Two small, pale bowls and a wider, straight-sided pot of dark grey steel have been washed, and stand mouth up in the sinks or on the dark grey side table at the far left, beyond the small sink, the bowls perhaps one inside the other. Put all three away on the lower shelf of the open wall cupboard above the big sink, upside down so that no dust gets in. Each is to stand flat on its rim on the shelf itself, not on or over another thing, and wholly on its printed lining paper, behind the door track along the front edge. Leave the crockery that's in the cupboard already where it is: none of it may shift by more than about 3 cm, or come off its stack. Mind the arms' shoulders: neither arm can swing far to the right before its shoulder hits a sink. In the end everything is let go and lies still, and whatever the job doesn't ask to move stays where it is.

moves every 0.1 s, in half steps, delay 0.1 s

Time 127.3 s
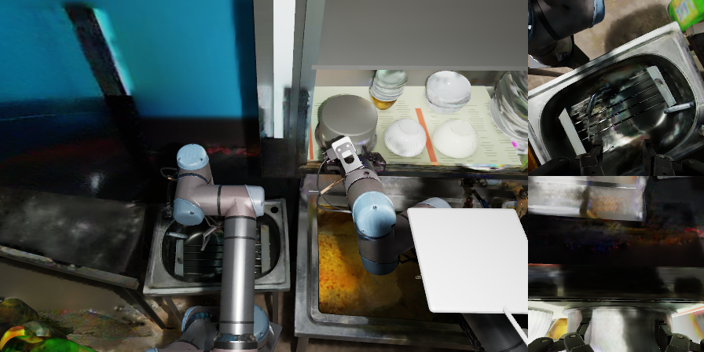C553 R551695417501542591400500502068 L451767409500600507409497542044

R500500516
R500502508
R499502504
hold
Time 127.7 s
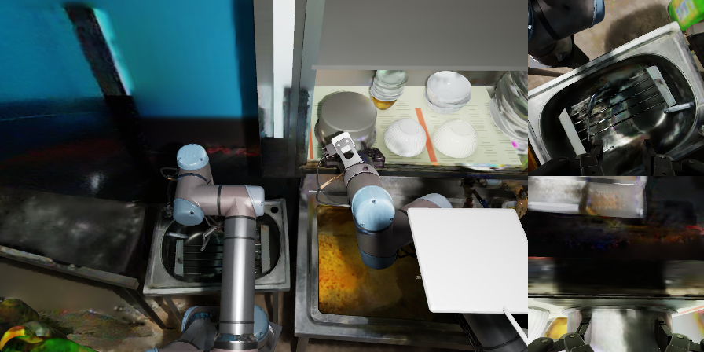C553 R551694419501542591400500502068 L451767409500600507409497542044

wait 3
R499500486
R500498471
R499496433
R499492396
R498490375
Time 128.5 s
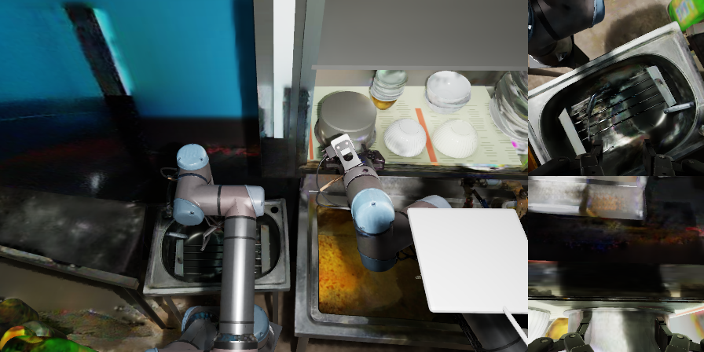C553 R551695415501542591400500502068 L451767409500600507409497542044

R499490363
R500492383
R501494405
R502496438
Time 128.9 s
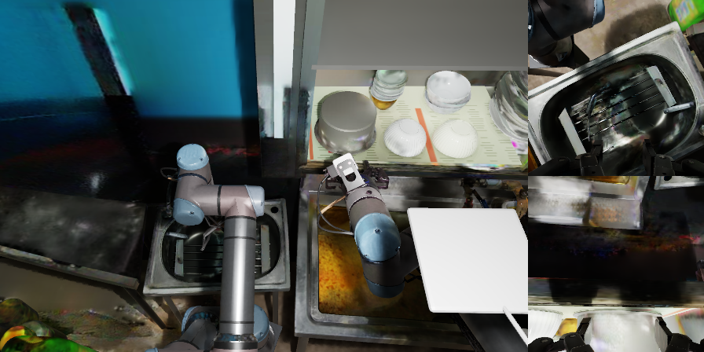C553 R550694400501542591400500501068 L451767409500600507409497542044

R502498463
R503498479
R501498487
R503498493
